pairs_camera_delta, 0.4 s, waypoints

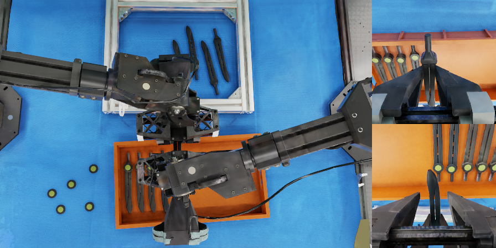R -15 88 679, -3 7 100, -100 2 -3, 38. L -18 30 688, -3 34 94, 100 -5 5, 12. Camera 787, 4 -19 -98

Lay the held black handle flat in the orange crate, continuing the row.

R: position x=-1 y=+3 z=-3 rotation rx=+0.0 ry=-0.4 rz=+0.2 grip=-38 | L: grip=-12
